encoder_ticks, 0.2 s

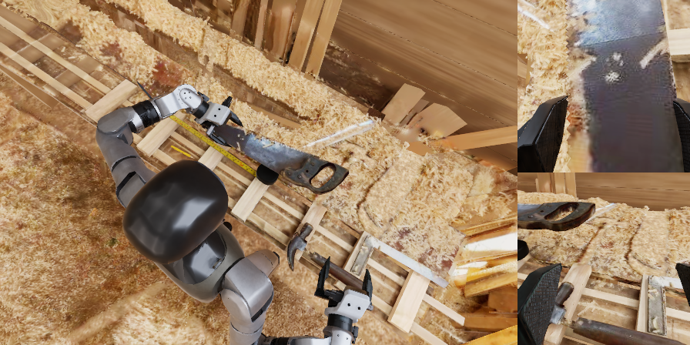R joints 23 -20 -68 -36 30 43 73, 163 -282 208, 89 36 -29, 36 -93 -4, 82. L joints -32 74 -34 5 -38 0 -61, 270 148 125, 18 -76 -63, -98 -18 -7, 62. Camera 41 -133 952, 22 18 -96, 63 -77 0
2314,1817,1274,1636,2393,2537,2877,82,1688,2894,1660,2103,1611,2053,1355,62

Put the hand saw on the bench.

2314,1817,1274,1636,2393,2537,2877,82,1555,2738,1602,2057,1643,2287,1520,21
